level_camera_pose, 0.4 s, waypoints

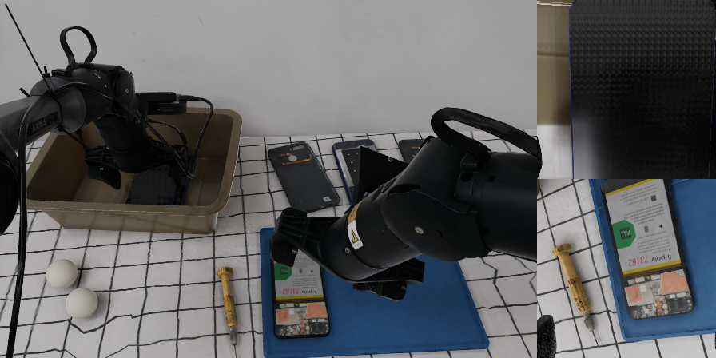R 49 416 267, -26 90 34, 93 33 -16, 84. L -206 521 500, -1 97 25, 100 1 1, 93. Camera 554, -2 72 69, 100 2 0
R512604317474590534593533484084 L449630375499597525600501501093

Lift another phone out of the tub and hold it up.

R512604317473590534593534484084 L449631374499597524600501500094
